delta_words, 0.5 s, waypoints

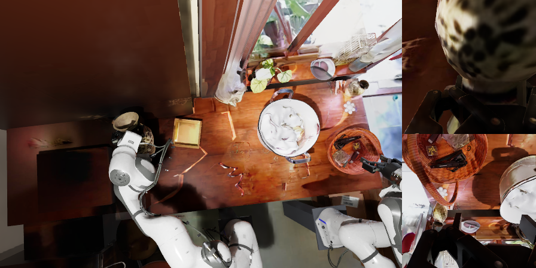R 776 1175 39, -9 88 47, -99 -4 -11, 89. L -319 1144 183, -13 75 65, -97 4 -24, 81. Camera 1401, 0 99 13, 100 0 0

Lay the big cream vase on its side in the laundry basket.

L left 9 up 35 away 4 tipaway 2 cw 1 tipleft 3 close 39
